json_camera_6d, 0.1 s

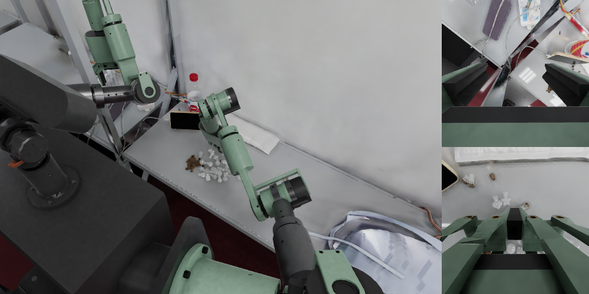R 3 9 1169, 15 35 92, 83 46 -31, 0. L -365 -225 1100, 0 63 78, 99 -10 9, 75. Camera 953, 0 -63 -78
{"right": {"position": [0.003, 0.009, 1.169], "rotation": [0.534, -0.816, 0.221, 0.832, 0.461, -0.310], "gripper": 0.000}, "left": {"position": [-0.365, -0.225, 1.100], "rotation": [-0.134, -0.769, 0.625, 0.991, -0.102, 0.086], "gripper": 0.075}}

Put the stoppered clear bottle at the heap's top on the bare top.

{"right": {"position": [0.003, 0.006, 1.167], "rotation": [0.533, -0.819, 0.214, 0.833, 0.462, -0.304], "gripper": 0.000}, "left": {"position": [-0.365, -0.225, 1.100], "rotation": [-0.134, -0.770, 0.624, 0.991, -0.103, 0.086], "gripper": 0.075}}
